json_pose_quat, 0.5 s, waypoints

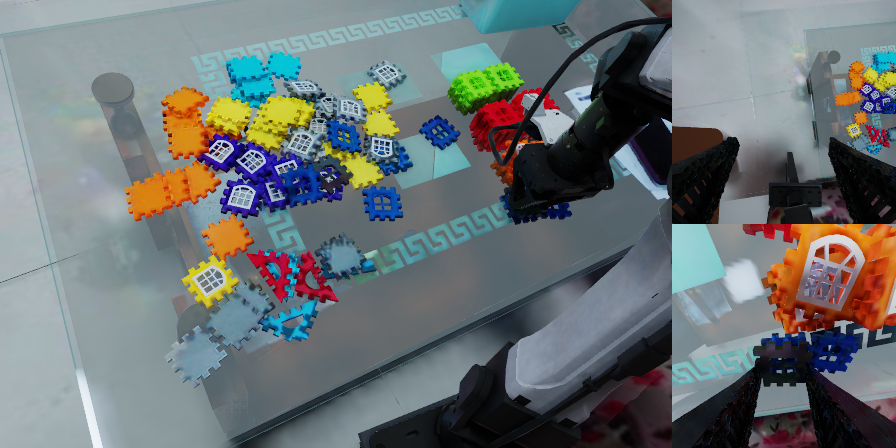R 234 -461 29, -1 1 -100, -16 -99 -1, 47. L 274 272 318, 49 1 -87, -1 -100 -2, 94. Camera 44 -6 543, 39 -30 -87, -34 -93 16
{"right": {"position": [0.234, -0.461, 0.029], "rotation": [0.005, -0.997, 0.081, 0.005], "gripper": 0.047}, "left": {"position": [0.274, 0.272, 0.318], "rotation": [0.006, -0.968, 0.009, -0.252], "gripper": 0.094}}

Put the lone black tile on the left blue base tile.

{"right": {"position": [0.233, -0.459, 0.020], "rotation": [0.005, -0.997, 0.079, 0.002], "gripper": 0.037}}
